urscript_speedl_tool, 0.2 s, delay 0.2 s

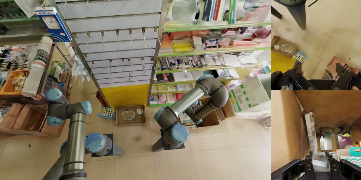R 633 1447 545, 30 95 13, 5 12 -99, 33. L -498 925 303, -15 99 -3, -87 -14 -48, 87. Camera 2245, -2 88 47, 100 2 0

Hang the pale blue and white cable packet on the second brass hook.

speedl(in_tool([0.026, 0.003, -0.027, 0.01, 0.00, -0.02]), a=5) # right
rq_move(254) # right
speedl(in_tool([0.000, 0.000, 0.000, 0.00, 0.00, 0.00]), a=5) # left
rq_move(1) # left
